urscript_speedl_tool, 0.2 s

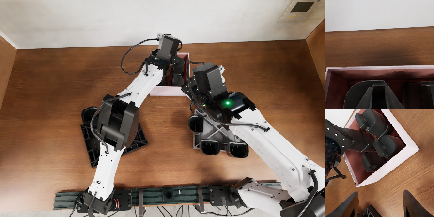R 97 577 313, -21 75 63, 66 58 -47, 43. L 0 667 531, -1 65 76, 100 2 -1, 11. Camera 794, -1 93 37, 100 1 0

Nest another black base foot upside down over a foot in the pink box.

speedl(in_tool([0.000, 0.000, 0.000, 0.00, 0.00, 0.00]), a=5) # right
rq_move(142) # right
speedl(in_tool([-0.018, 0.002, 0.020, 0.00, -0.01, 0.00]), a=5) # left
rq_move(255) # left
